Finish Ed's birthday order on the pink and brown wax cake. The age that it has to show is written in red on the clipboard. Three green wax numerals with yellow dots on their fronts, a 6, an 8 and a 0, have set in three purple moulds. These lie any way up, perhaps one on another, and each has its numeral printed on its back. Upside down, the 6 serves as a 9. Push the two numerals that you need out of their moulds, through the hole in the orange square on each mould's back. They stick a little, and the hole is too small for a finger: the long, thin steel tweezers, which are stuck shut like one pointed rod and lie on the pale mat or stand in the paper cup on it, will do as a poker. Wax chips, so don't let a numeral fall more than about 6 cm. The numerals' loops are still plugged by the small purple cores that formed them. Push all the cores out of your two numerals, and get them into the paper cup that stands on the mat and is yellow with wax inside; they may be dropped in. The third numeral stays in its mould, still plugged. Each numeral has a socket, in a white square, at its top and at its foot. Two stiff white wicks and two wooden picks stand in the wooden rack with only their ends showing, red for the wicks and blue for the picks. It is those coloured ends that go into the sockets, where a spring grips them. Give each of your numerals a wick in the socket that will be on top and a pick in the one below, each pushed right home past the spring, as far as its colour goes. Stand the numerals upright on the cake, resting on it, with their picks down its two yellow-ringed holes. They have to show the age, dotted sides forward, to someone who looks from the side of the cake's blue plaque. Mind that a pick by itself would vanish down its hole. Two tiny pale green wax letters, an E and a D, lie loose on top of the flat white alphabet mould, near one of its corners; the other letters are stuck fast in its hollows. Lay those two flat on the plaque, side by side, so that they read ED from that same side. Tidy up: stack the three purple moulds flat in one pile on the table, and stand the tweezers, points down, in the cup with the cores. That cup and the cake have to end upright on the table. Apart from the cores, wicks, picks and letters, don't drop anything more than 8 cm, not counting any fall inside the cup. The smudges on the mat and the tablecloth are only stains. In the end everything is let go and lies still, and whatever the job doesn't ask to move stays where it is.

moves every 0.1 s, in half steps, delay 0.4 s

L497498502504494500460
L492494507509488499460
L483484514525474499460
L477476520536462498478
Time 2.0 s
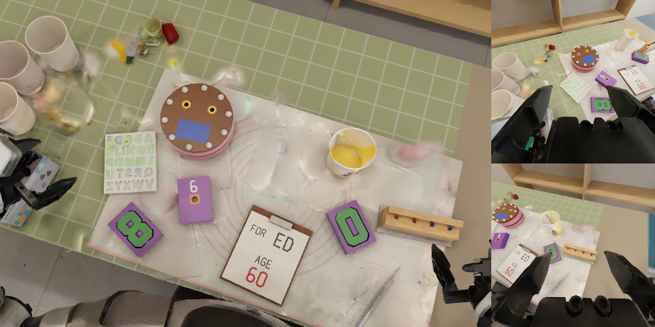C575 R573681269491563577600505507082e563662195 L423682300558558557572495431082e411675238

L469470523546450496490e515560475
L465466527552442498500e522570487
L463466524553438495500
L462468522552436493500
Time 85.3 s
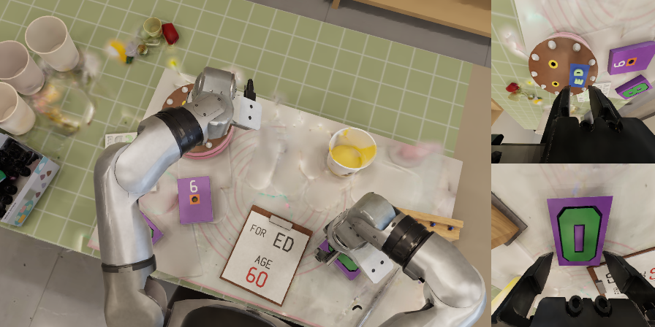C575 R537731274500600502425501434079e561664252 L473710323478598503487500401025e458652289

R500490500
R500480500
R495454491494500506500
R488434484491500512500
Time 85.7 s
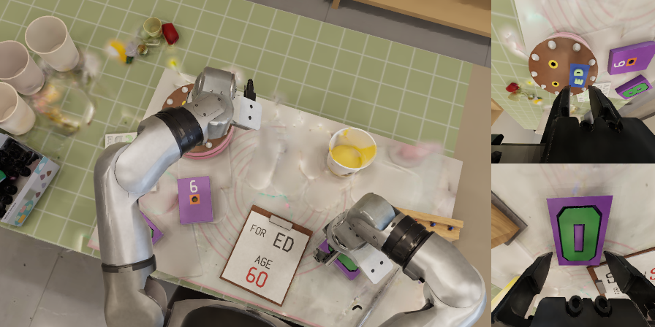C575 R537731274500600502425502434079e561664252 L473710323478598503487500401025e458652289

R462430450474502538500
R441440418458504559500
R431446408449508571500
R435446415450510573500e520506463
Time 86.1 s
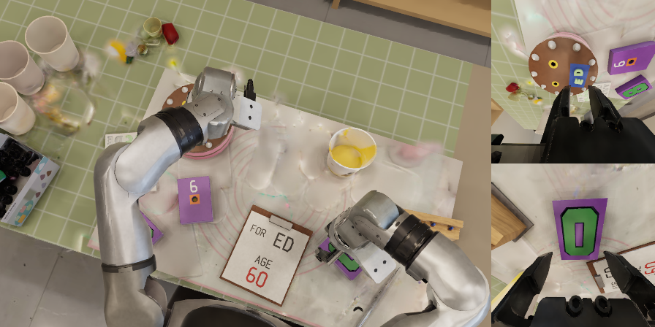C575 R537724273499600501424500435079e562661251 L473710323478598503487500401025e458652289

R441440435450514573500e513506471
R448434449449518571500
R456432463443520570500
R464428477442524568500
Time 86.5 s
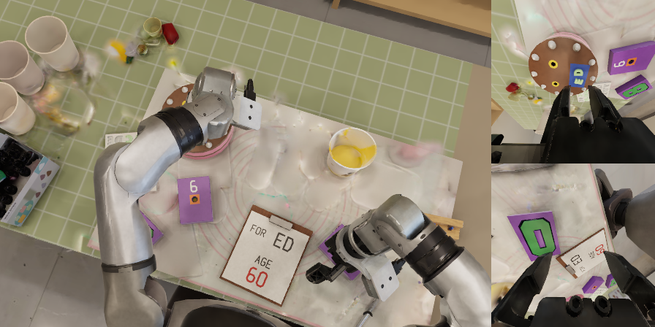C575 R526714258460588475430453446079e565659245 L473710323478598503487500401025e458652289

R474428492443528565500
R479430500443530565500
R491438512442534564500
R499442522441538562500e502524496
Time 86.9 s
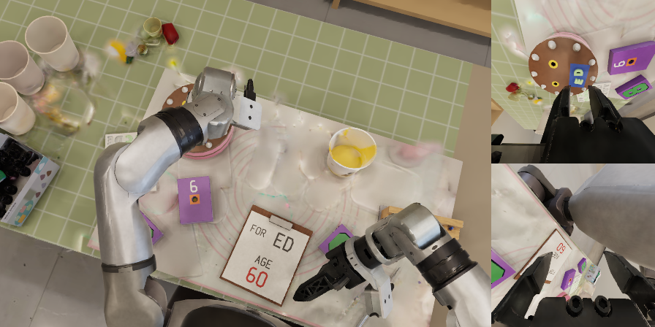C575 R518703250426553459454415475079e567662241 L473710323478598503487500401025e458652289

R509452532444540558500e501524495
R516458535444542558500
R523472535444544555500
R527474538446546554500
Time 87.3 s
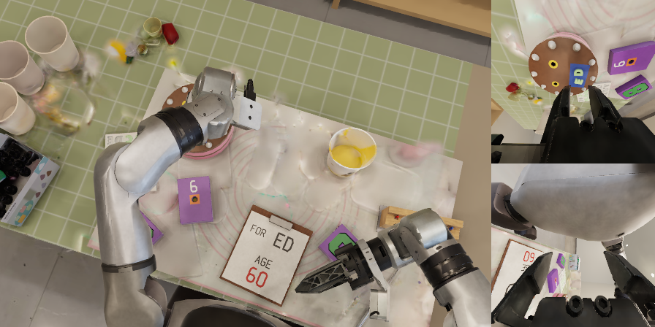C575 R515692251407507465488401512079e568668239 L473710323478598503487500401025e458652289

R535478544449548552500
R542486545448552551500
R547502542444554551500
R550514538442556547500
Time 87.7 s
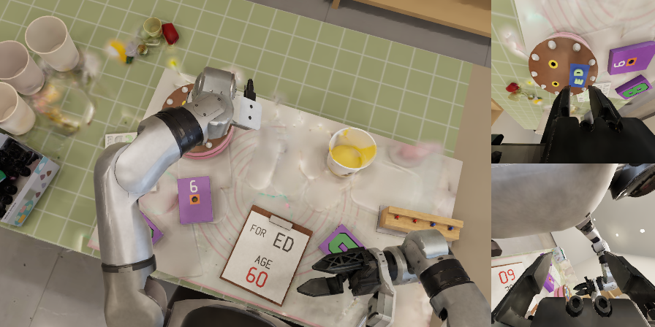C575 R518687256405468496527414544079e568676235 L473710323478598503487500401025e458652289

R552530530440558544500
R554538522436560542500e497512444
R554548513435560540500e496510438
R558552508437562539500
